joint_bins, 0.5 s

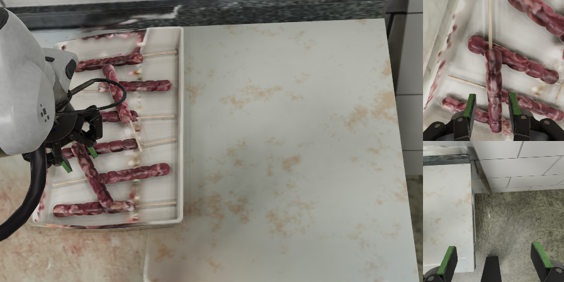R joints -3 -63 -8 -160 -3 126 -5, 350 -315 551, 48 1 -88, 0 -100 -1, 91. L joints 15 31 0 -147 5 178 -22, 402 359 70, -1 0 -100, 56 -83 0, 44. Camera -8 5 856, 48 14 -86, 6 -99 -12

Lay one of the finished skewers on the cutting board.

128 128 128 128 128 128 128 255 127 129 128 128 127 129 129 123
